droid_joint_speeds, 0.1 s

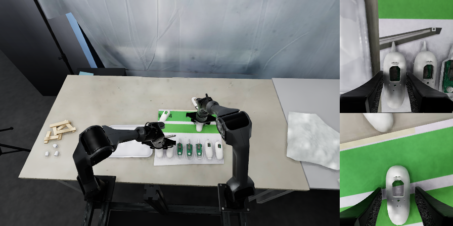R joints 19 121 -72 -4 40 32, 386 -180 17, 15 -3 -99, -17 -99 0, 52. L joints -55 109 -59 7 41 -58, 226 34 33, 16 -1 -99, -1 -100 1, 37. Camera -164 -47 931, 55 4 -83, 5 -100 -1

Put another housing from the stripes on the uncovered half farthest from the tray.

[-0.01, -0.04, 0.02, 0.02, -0.03, -0.01, 0.69, 0.01, 0.00, 0.02, 0.00, -0.01, 0.01, 0.69]
